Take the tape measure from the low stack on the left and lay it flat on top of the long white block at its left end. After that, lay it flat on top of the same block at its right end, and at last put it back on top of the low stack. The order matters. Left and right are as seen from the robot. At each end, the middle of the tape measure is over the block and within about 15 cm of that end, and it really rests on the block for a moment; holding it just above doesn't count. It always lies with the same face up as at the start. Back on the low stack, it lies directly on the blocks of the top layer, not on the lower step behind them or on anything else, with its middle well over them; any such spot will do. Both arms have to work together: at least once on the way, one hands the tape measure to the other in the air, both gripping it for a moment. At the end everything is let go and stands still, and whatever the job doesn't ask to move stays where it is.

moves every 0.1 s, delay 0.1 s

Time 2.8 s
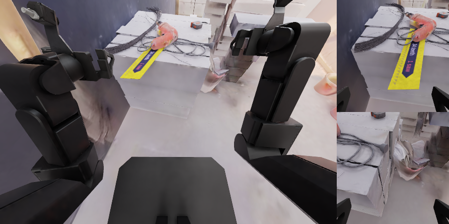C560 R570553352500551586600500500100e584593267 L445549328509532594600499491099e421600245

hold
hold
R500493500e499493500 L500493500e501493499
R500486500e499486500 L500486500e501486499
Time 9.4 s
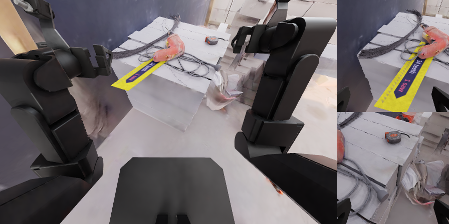C560 R570551352500551586600500500100e584592268 L445546328509532594600500490099e420599248

B510481512
B510481512
B509481511
B509481511
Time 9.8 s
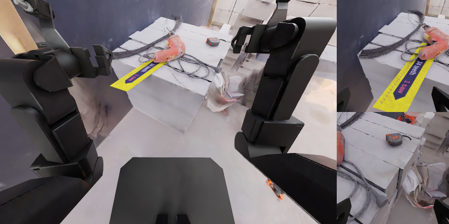C560 R570551352500551586600500500100e584592268 L445546328509532594600500490099e420599248

B509482511
B510482512
B510482512
B510482512
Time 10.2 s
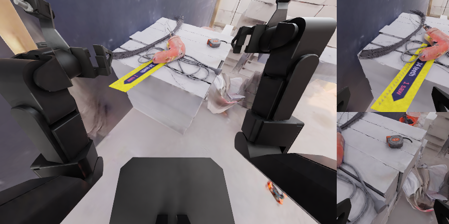C560 R570551352500551586600500500100e584592268 L445546328509532594600500490099e421599248

B510482512
B509481512
B509481512
B509481512
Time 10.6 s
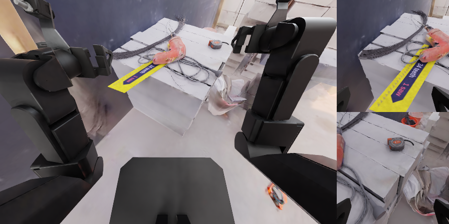C560 R570551352500551586600500500100e584592268 L445546328509532594600500490099e420599248

B509482512
B510482512
B510482511
B510482511
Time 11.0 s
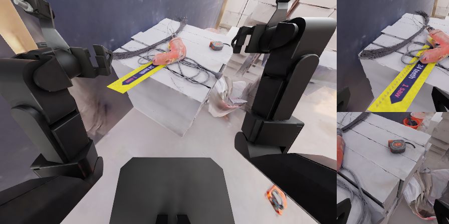C560 R570551352500551586600500500100e584592268 L445546328509532594600500490099e421599248

B510481511
B509481512
B509481512
B509482512
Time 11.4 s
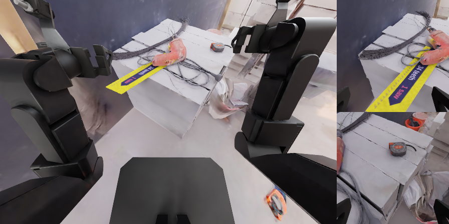C560 R570551352500551586600500500100e584592268 L445546328509532594600500490099e420599248

B509482512
B510482512
B510482512
B510482512
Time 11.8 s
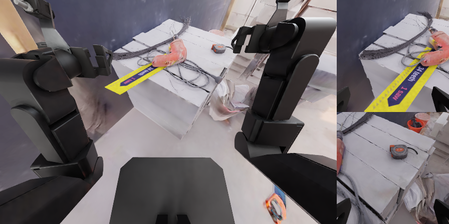C560 R570551352500551586600500500100e584592268 L445546328509532594600500490099e421599248

B509481512
B509481512
B509481511
B509482511
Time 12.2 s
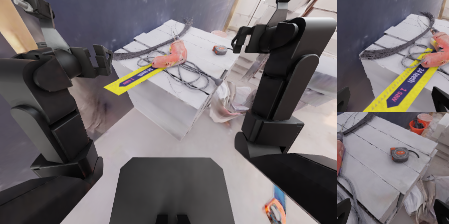C560 R570551352500551586600500500100e584592268 L445546328509532594600500490099e420599248

B510482511
B510482512
B510482512
B509481512
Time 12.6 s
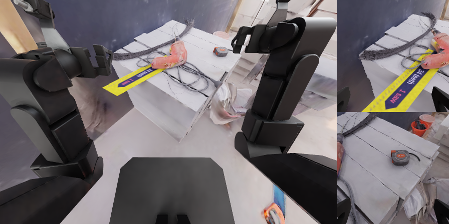C560 R570551352500551586600500500100e584592268 L445546328509532594600500490099e420599248

B509481512
B509481512
B509481512
B509482512
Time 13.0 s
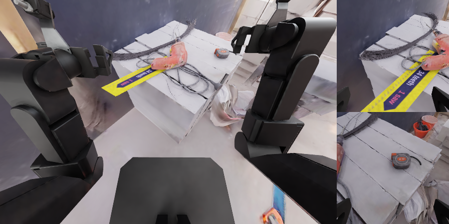C560 R570551352500551586600500500100e584592268 L445546328509532594600500490099e420599248

B509482512
B510482512
B510482511
B510481511
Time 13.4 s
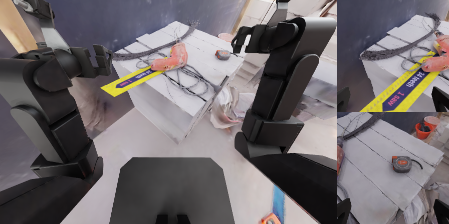C560 R570551352500551586600500500100e584592268 L445546328509532594600500490099e421599248

B509481511
B509481512
B509481512
B509482512
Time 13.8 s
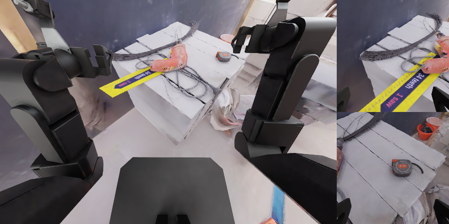C560 R570551352500551586600500500100e584592268 L445546328509532594600500490099e420599248

B509482512
B509482512
B509482512
B509482512
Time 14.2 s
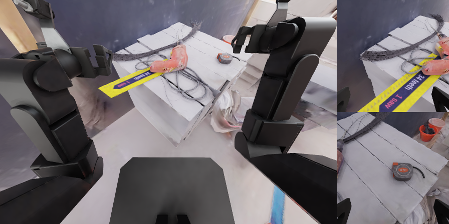C560 R570551352500551586600500500100e584592268 L445546328509532594600500490099e420599248

B510481511
B510481512
B510481512
B509481512
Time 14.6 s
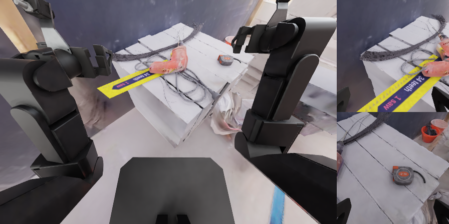C560 R570551352500551586600500500100e584592268 L445546328509532594600500490099e420599248

B509481512
B509482512
B509482512
B509482511
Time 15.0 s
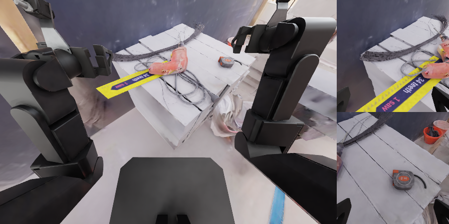C560 R570551352500551586600500500100e584592268 L445546328509532594600500490099e421599248

B509482511
B509481511
B509481512
B509481512
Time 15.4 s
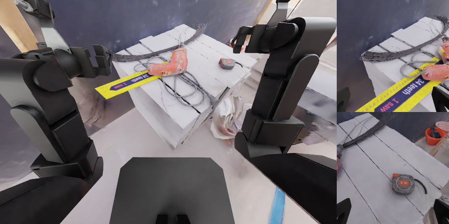C560 R570551352500551586600500500100e584592268 L445546328509532594600500490099e420599248

B509481512
B509482512
B509482512
B510482512
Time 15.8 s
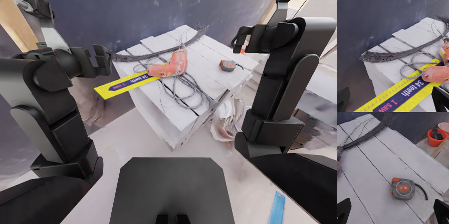C560 R570551352500551586600500500100e584592268 L445546328509532594600500490099e420599248

B510481512
B509481512
B509481512
B507486508
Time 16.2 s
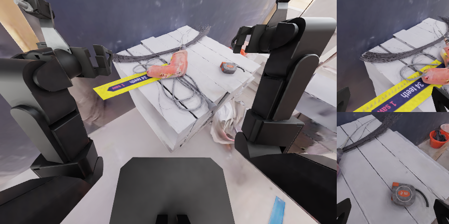C560 R570551352500551586600500500100e584592268 L445546328509532594600500490099e420599248

B505490504
B502495502
hold
hold
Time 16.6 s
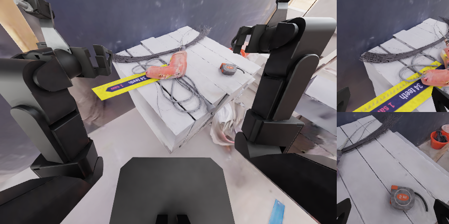C560 R570551352500551586600500500100e584592268 L445546328509532594600500490099e420599248

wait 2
R501501501500498500500
R502502501500496500500
R507505503500492500500
R512509505499489499500e538489487
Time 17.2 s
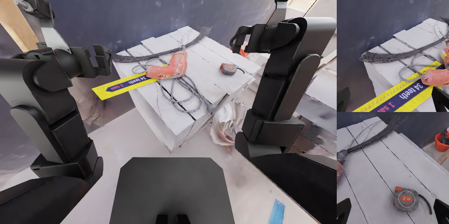C560 R567549352491548587599501510100e589591267 L445546328509532594600500490099e420599248

R520517506497486498500e552483481
R520521506496481496500
R522524508495480497500
R523524510495480498500
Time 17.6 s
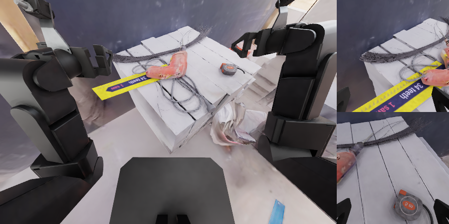C560 R570554354465549580592499540100e605584262 L445546328509532594600500490099e420599248

R526524512495480498500e545465491
R525522512496480498500e542461499
R527522513495480495500
R522518514496479499500
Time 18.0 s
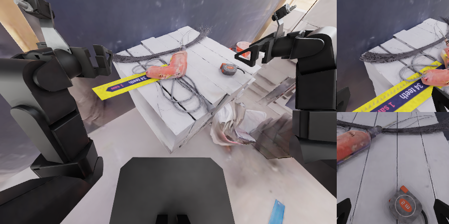C560 R575562356442553562572498569100e617573261 L445546328509532594600500490099e420599248

R522519515496479499500
R525521515495480498500
R525519514495482498500
R523517514495485499500
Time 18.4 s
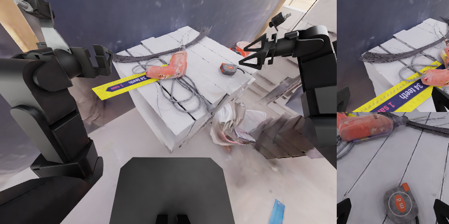C560 R579568359426555540545496589100e620561271 L445546328509532594600500490099e420599248

R518515512496488500500
R510497510495493500500e500446528
R501492507495497501500
R510497501498498494500 Le498497530
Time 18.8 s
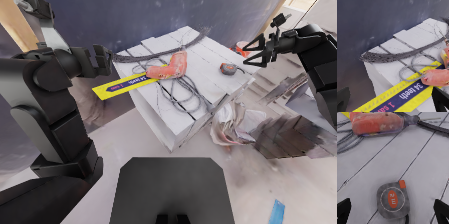C560 R582569363419554524529500596100e619544283 L445546328509532594600500490099e420599249

R514500500 Le498498534
R512515500500500496500e507490500 L501499501505500501500e498502529
R506538500 L501518498e504518491
R510539499499499497500e499494504 L501522498e505518486
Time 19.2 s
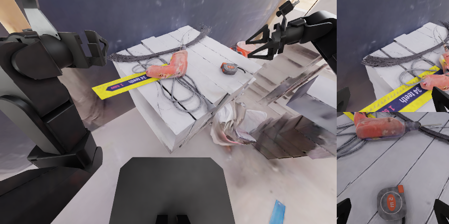C560 R584567364423559523527497596100e621530285 L446539329509528596599501490099e419596254

R503517499498497504500 L499521497496500499500e503513491
R505503500499497496500 L499506500e500506503
R499488506 L498503501e499504505
R498499501 L498503501e499504506
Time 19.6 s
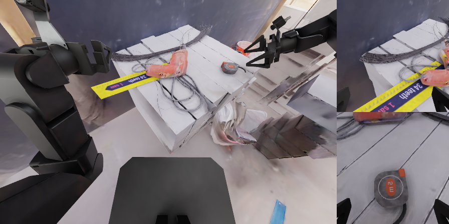C560 R586570363420556521525499597100e620525287 L446543328509531595599500490099e420598250

R499503500 L499503501e500504506
R498503500 L498503500e499504506
R498502500 L499502501e499504506
R498502500 L500502501e499504507
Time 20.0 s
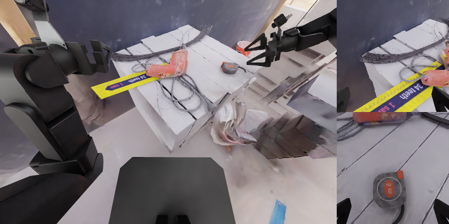C560 R586571363421557521525499597100e620525287 L445543328509531595600500490099e420598250

R498502500 L500502501e499504507
R498502500 L500502501e499504507
R498501500 L500502500e498504507
Le498503507
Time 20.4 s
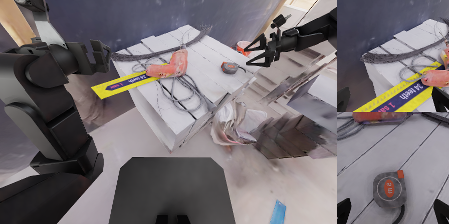C560 R586571363420557521525499597100e620525287 L445543328509531595600500490099e420598250

Le498503507
Le498504507
Le498504507
Le498503507
R498505500
R496509500
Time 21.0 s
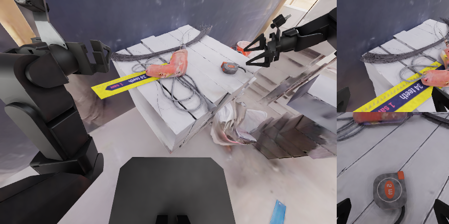C560 R586571363420557521525499597100e620526287 L445544328509531595600500490099e420598250

R489519499
R484526499
R482528498e494507504
R485527499e493503506
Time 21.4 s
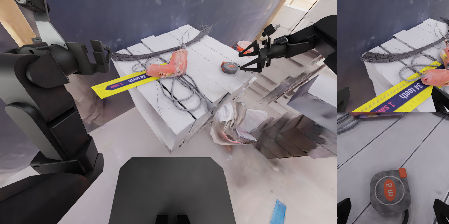C560 R582579364420556522526499597100e619529287 L445544328509531595600500490099e420598250

R493522497498499498491
R495512501500500499491
R497510501500500500494
R498510499
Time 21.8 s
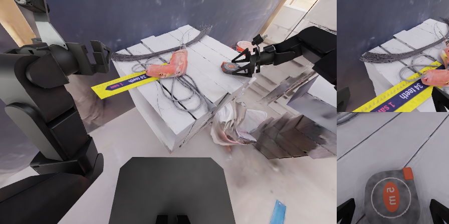C560 R579586364420557521525499597090e617530289 L445544328509531595600500490099e420598250

R498507500
R500506500e497495504
R501504500e497494504
R504502499
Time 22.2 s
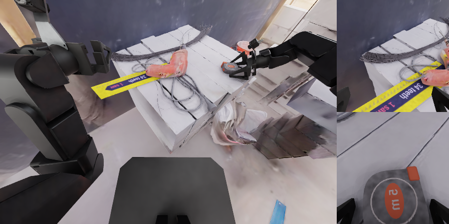C560 R577589363419555521525500597089e616531290 L445544328509531595600500490099e420598250

R504500500
R504500500
R504500500
R504500500
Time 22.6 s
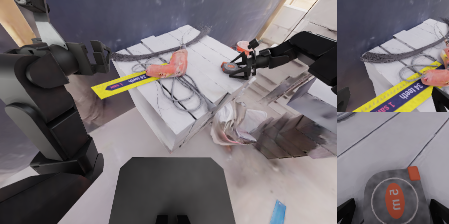C560 R577589363420556521525500597089e616530290 L445544328509531595600500490099e420598250

R503500500
R503500500
R502500500
hold
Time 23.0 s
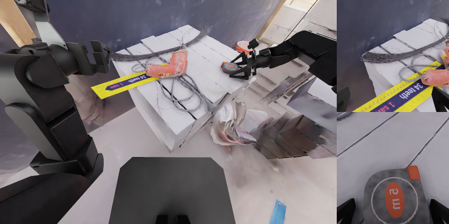C560 R577589363420557520525500597089e616530290 L445544328509531595600500490099e420598250

R501500500500500500460
R501500500500500500460
R501500501500500500470
R501500501500500500484
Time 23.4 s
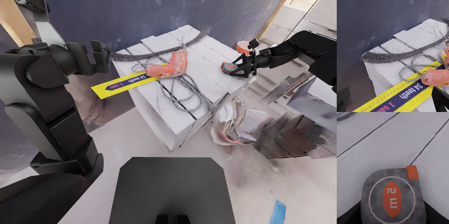C560 R577589363420556520524500597062e616530290 L445544328509531595600500490099e420598250

R502500501500501500483
R501500501500501500483
R500495500
R499488501500502500490
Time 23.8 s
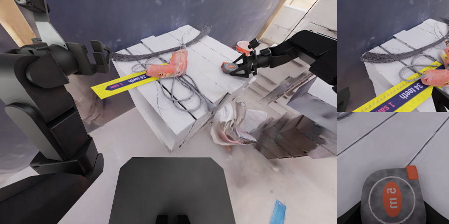C560 R578589363421558520525500597062e617529289 L445544328509531595600500490099e420598250

R501473500500505501490
R503458499502508502490
R523457491503515501490
R537462481502520501490
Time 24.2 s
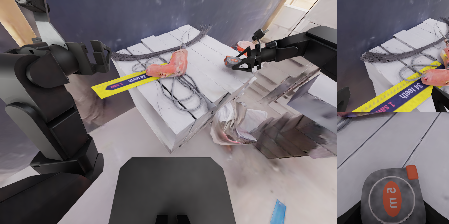C560 R581578365425558533541501591062e625526280 L445544328509531595600500490099e420598250

R550478471501523500490
R551490468501523501490
R547500466500522502490
R546501468500523501490
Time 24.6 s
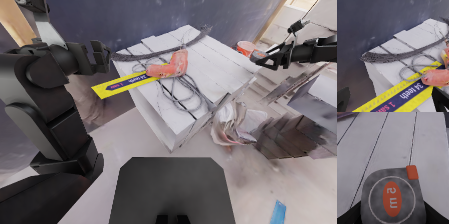C560 R603573358442558557570499571062e638521260 L445544328509531595600500490099e420598250

R548495471501524501490
R549494471501523502490
R550496472501524502490
R551498473500525501490
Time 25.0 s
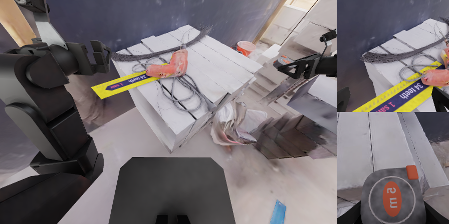C560 R626573349468558575592499539062e644516242 L445544328509531595600500490099e420598250

R550500472500525501490
R551500472500525501490
R551500472500524501490
R553499473500525501490
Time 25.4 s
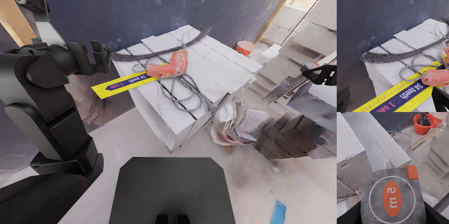C560 R650573339500557582600499501062e646511231 L445544328509531595600500490099e420598250

R555499474500526501490
R555500474500526501490
R552503476500525500490
R551505478500524499490
